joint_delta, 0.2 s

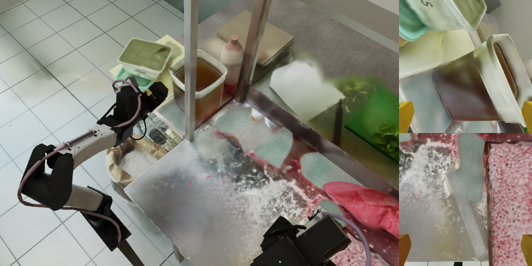R joints -13 76 98 -83 -6 -11, 277 -274 317, 51 0 -86, 0 -100 0, 94. L joints 19 73 40 9 -4 -56, 374 376 201, 84 38 -39, 53 -40 75, 94. Camera -11 -244 1056, 38 39 -84, 72 -70 0

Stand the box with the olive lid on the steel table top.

L486573467706425376500
